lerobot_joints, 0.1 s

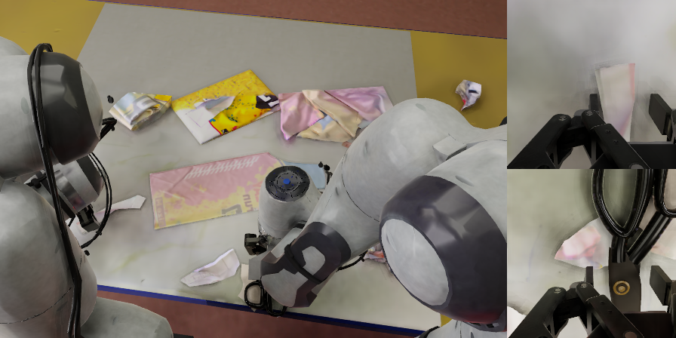R joints 10 7 26 -164 -20 170 48, 265 -9 23, 1 -1 -100, -11 99 -1, 58. L joints -3 9 29 -161 -25 168 102, 302 430 17, -1 -2 -100, 79 61 -2, 52. Camera -75 -4 968, 50 7 -86, 14 -99 0
{"right_j1.pos": 10.1, "right_j2.pos": 7.3, "right_j3.pos": 25.8, "right_j4.pos": -163.6, "right_j5.pos": -19.8, "right_j6.pos": 170.2, "right_j7.pos": 48.1, "right_grip.pos": 66, "left_j1.pos": -3.4, "left_j2.pos": 9.2, "left_j3.pos": 29.3, "left_j4.pos": -161.3, "left_j5.pos": -24.9, "left_j6.pos": 167.9, "left_j7.pos": 101.8, "left_grip.pos": 59}

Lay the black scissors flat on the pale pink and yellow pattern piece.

{"right_j1.pos": 10.4, "right_j2.pos": 7.7, "right_j3.pos": 25.6, "right_j4.pos": -163.3, "right_j5.pos": -20.4, "right_j6.pos": 170.4, "right_j7.pos": 48.8, "right_grip.pos": 66, "left_j1.pos": -3.4, "left_j2.pos": 9.7, "left_j3.pos": 29.8, "left_j4.pos": -160.4, "left_j5.pos": -24.1, "left_j6.pos": 168.2, "left_j7.pos": 101.4, "left_grip.pos": 59}
